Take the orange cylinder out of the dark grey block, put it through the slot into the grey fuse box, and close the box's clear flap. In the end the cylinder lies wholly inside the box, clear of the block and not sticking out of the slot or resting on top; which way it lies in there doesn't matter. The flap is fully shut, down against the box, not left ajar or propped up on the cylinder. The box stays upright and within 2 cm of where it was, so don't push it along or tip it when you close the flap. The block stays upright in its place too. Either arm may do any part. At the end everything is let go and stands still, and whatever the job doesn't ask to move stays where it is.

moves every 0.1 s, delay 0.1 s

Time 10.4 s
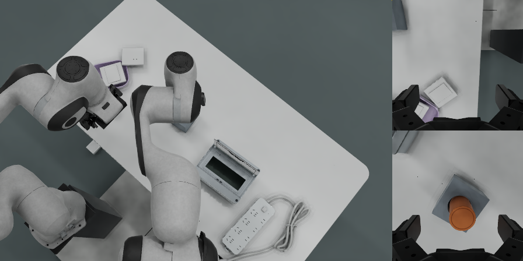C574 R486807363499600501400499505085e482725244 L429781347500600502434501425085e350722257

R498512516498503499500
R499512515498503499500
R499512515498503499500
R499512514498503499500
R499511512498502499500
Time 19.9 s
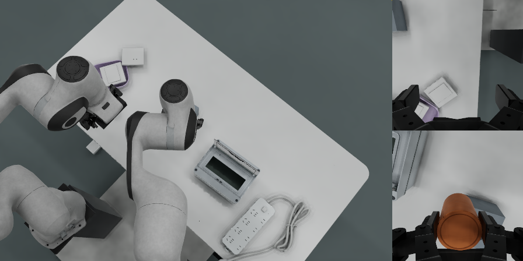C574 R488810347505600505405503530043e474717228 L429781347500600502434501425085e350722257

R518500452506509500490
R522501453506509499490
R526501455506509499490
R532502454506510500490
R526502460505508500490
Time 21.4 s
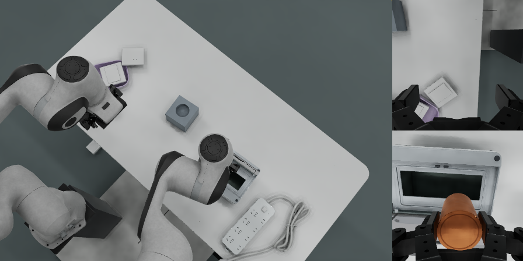C574 R518810318511599512417502556043e465713206 L429781347500600502434501425085e350722257

R507509480504503500490
R504511482504503500490
R503512483504502500490
R503512484504503500490
R503512484504503500490
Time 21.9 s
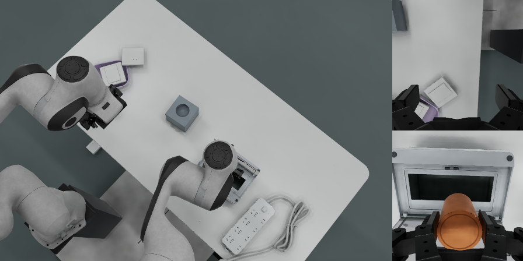C574 R521812315512598514419502558043e464713205 L429781347500600502434501425085e350722257

R503510485504503500490
R502507486504503500490
R501505487503503500490
R500503488503502500490
R500503488503502500490
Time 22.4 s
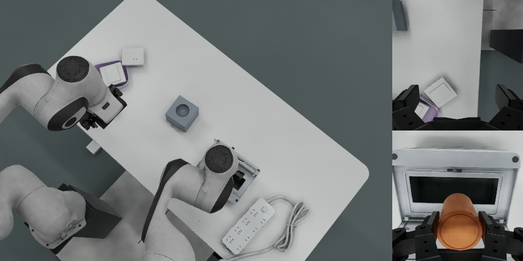C574 R522814314513598514419502559043e464713205 L429781347500600502434501425085e350722257

R500503488503502500490
R499503488502502500490
R498502489
R497501493
R498500497
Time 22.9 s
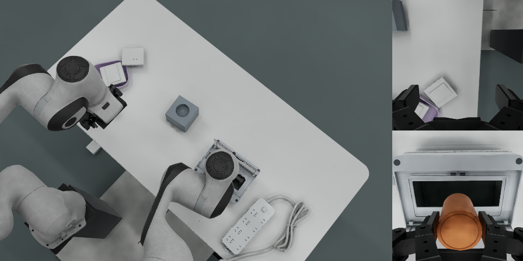C574 R522815311513598516421500561043e463713203 L429781347500600502434501425085e350722257

hold
R500501502
R501501503
R501501503
R501501503
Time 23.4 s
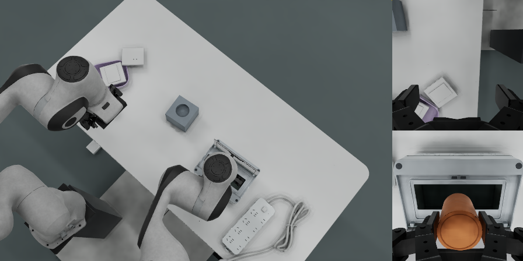C574 R521815310513598516421501561043e461713202 L429781347500600502434501425085e350722257

R501501503
R501501503
R501501503
R501501503
R501501503
R501501503
R501501503
R501501503
R501501503
R501501502
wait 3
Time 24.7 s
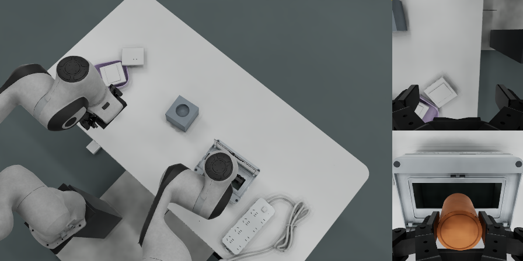C574 R522815311513598516421500561043e462713203 L429781347500600502434501425085e350722257

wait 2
R500502500
R501505500
R502507501
R503510501
R502510501
R501511500
R500511499
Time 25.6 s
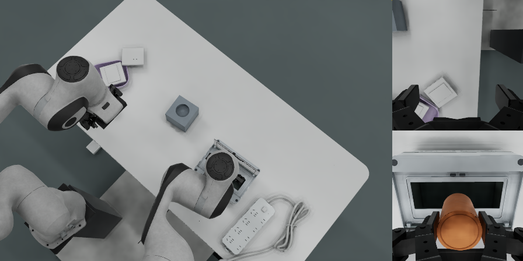C574 R522817312512598516421500561043e463713204 L429781347500600502434501425085e350722257

R500510498
R498509495
R496509492
R494508490499500500490
R493508488
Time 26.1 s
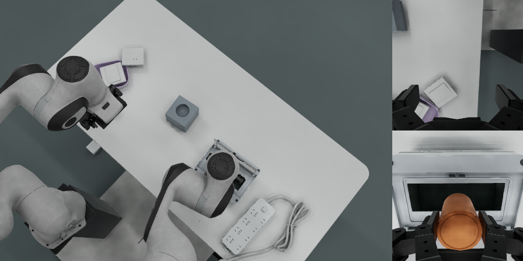C574 R522820312512598516421499561043e464713206 L429781347500600502434501425085e350722257

R493507489
R494509490496500502490
R495511491492500505490
R496513492490500506490
R497515495489500507490
R500516499490499507490
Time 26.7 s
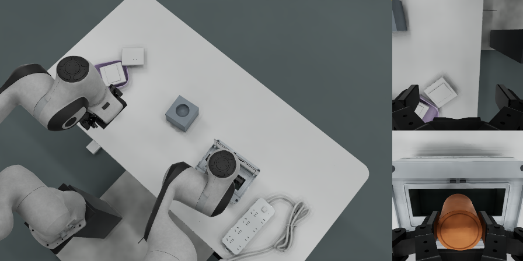C574 R522820311509599512421500561043e465713206 L429781347500600502434501425085e350722257

R500517499491499506490
R500521499492499506490
R500524499492500506490
R500527499493500506490
R500500500500500500490
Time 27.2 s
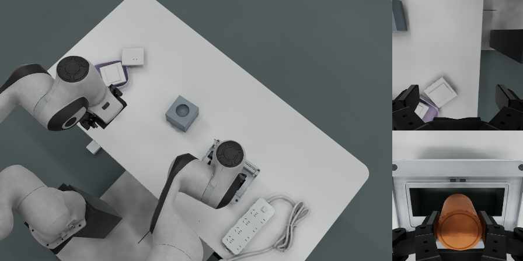C574 R522820312505600507420500561043e468713210 L429781347500600502434501425085e350722257

R500500500500500500490
hold
R499501498
R499501498
R497500496501500499490
R496499493503500497490
R494499491504500496490
R493498488505500496490
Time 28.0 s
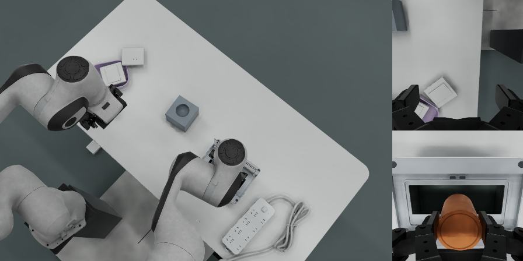C574 R523820313505600507420500561043e468713210 L429781347500600502434501425085e350722257

R490498485506500495490
R489498484506500494490
R488499482507500494490
R488498483505500495490
R487498482504500496490
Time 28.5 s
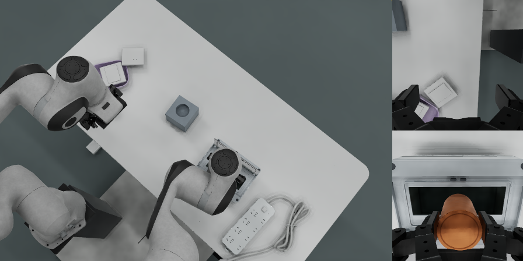C574 R522820312510599514420500561043e465713207 L429781347500600502434501425085e350722257

R486498483502500498490
R486499484
R487498486
R489500490499500500490
R491503491497500502490
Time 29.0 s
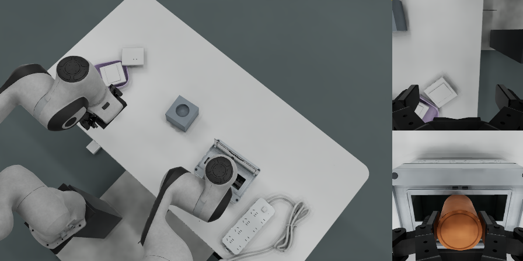C574 R521821309512598515420500561043e463713204 L429781347500600502434501425085e350722257

R492506493494500504490
R492507494493500505490
R495507497493500505490
R498508502493500505490
R500509504493500506490
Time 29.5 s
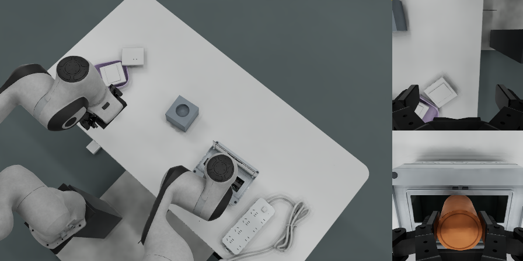C574 R520822308509599512420500561043e463713205 L429781347500600502434501425085e350722257

R502509505493500506490
R503509505493500505490
R504508504494500504490
R505508503494500504490
R505508502494500503490
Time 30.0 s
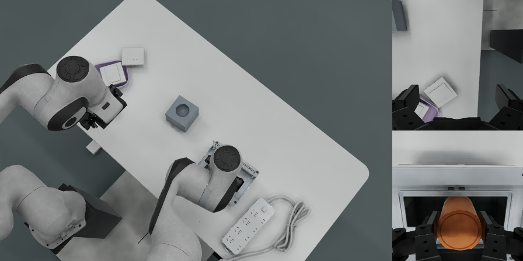C574 R520825310504600506420499561043e468713210 L429781347500600502434501425085e350722257

R506508502494500503490
R505506501495500502490
R505506501496500501490
R505507500497500501490
R505507499
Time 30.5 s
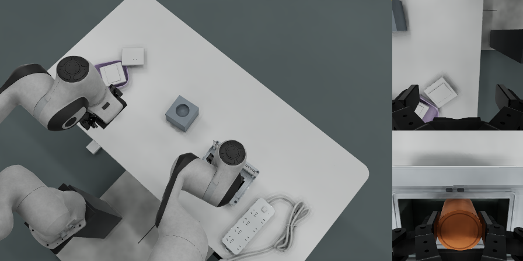C574 R520828311500600502421499561043e471714214 L429781347500600502434501425085e350722257

R505508499
R505509499
R505509500
R505510500
R505510500
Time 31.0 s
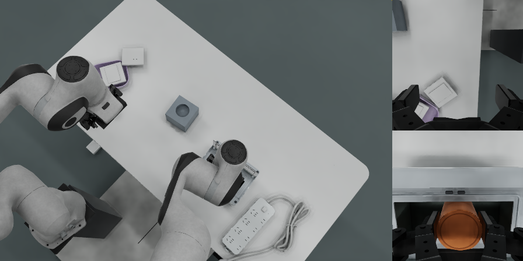C574 R520831311498600501421498561043e473714216 L429781347500600502434501425085e350722257

R505511499
R505511499
R505512498
R505512498499499497490
R505512498499499497490
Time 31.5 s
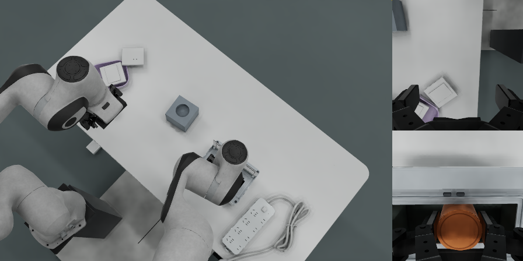C574 R520835311497600501421497561043e475714218 L429781347500600502434501425085e350722257

R505512497499499497490
R505511496499499497490
R505512496499499497490
R505512496499499497490
R505512495499499496490
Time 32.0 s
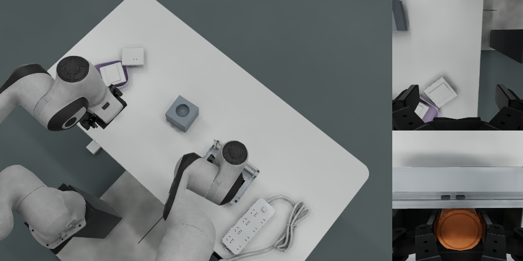C574 R520838312497600501421497561043e477715220 L429781347500600502434501425085e350722257

R505513495499499496490
R504513494498500497490
R503513494498500497490
R504512494498500497490
R504512495499500497490
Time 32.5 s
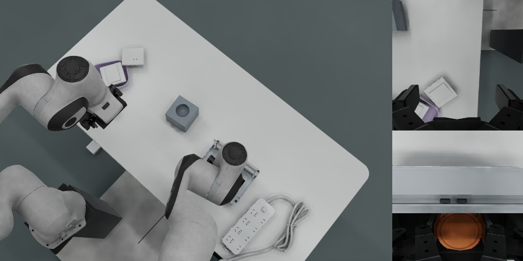C574 R520842312497600501420497560043e478716221 L429781347500600502434501425085e350722257

R504513494499500497490
R504516494499500497490
R504519494498500497490
R503522494498500497490
R503524493498501497490
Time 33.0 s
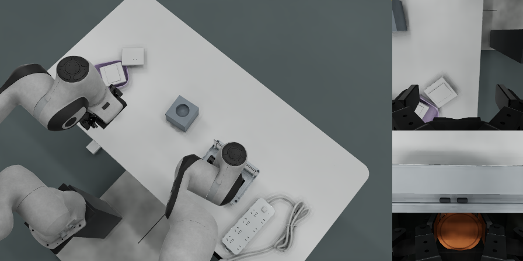C574 R521842312498600501420497560043e478716222 L429781347500600502434501425085e350722257

R500500500500500500490
hold
hold
hold
R500500500500500500515
R500500500500500500515
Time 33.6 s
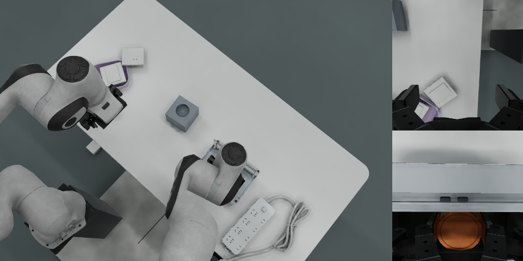C574 R521842312498600502420497560043e479716222 L429781347500600502434501425085e350722257

R500500500500500500515
R500500500500500500510
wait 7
R499488499
R498477498
R497463497
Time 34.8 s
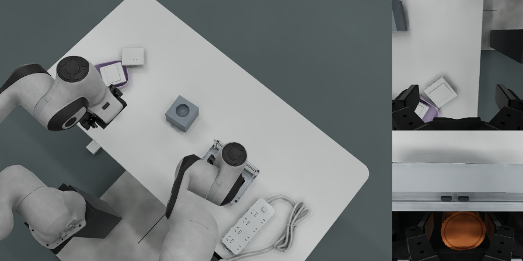C574 R521842313498600502420497560058e478716221 L429781347500600502434501425085e350722257

R496451495
R496436493
R496425492
R496418492499500498500
R496414493
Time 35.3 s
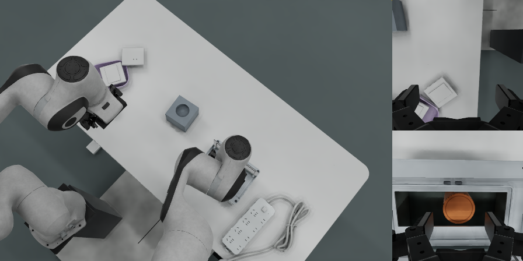C574 R521825313497600502420497560058e473714216 L429781347500600502434501425085e350722257

R506425505
R516437517
R526462527498501499500
R532484532497501499500
R536500535496501499500
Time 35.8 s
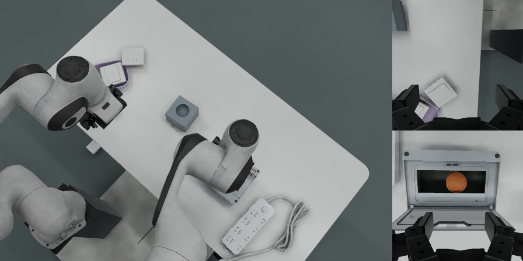C574 R524799318499600504420497560058e470713212 L429781347500600502434501425085e350722257

R534521530495501499500
R530534524495501499500
R522531515495501498500
R510531500497501497500
R499528487498502496500
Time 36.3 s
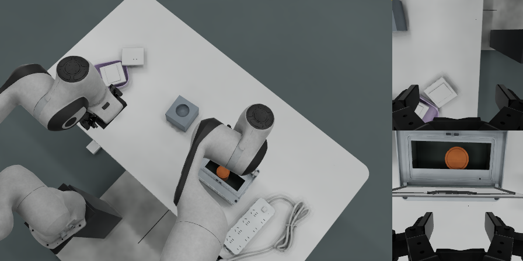C574 R532808328496600502420496559058e480716223 L429781347500600502434501425085e350722257

R489521473498502495500
R480516461498501495500
R481507464499501495500
R478506462500501495500
R475509460500502495500
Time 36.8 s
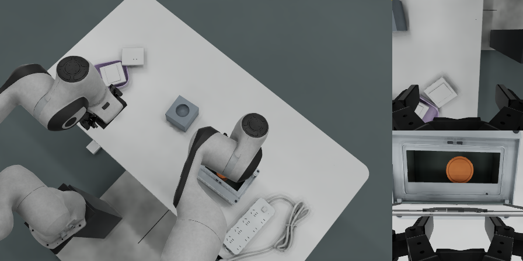C574 R529817323496600500420497559058e479716222 L429781347500600502434501425085e350722257

R474517460500502496500
R474523461500502497500
R480522470500502497500
R486519478500502497500
R491514485500502497500
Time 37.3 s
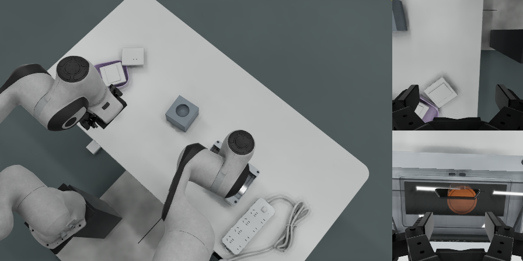C574 R523824314498600500419498559058e474714216 L429781347500600502434501425085e350722257

R494510489500502498500
R495507490500502498500
R496507491500502498500
R496508492500502498500
R496509492500502498500
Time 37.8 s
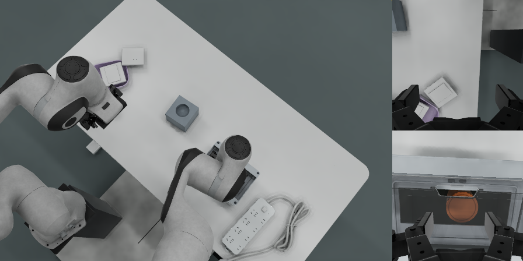C574 R522828312498600500419498559058e474714216 L429781347500600502434501425085e350722257

R496509493
R496510493
R496498494
R496487494
R494470491
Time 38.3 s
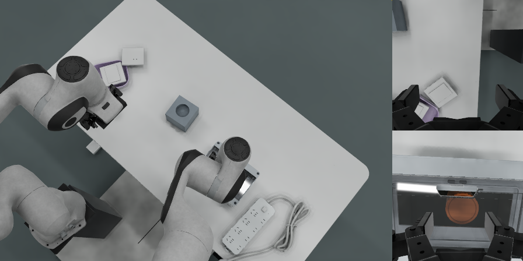C574 R522829312498600501419498559058e473714216 L429781347500600502434501425085e350722257

R492453488
R488440483
R485434479
R485443478
R486454478
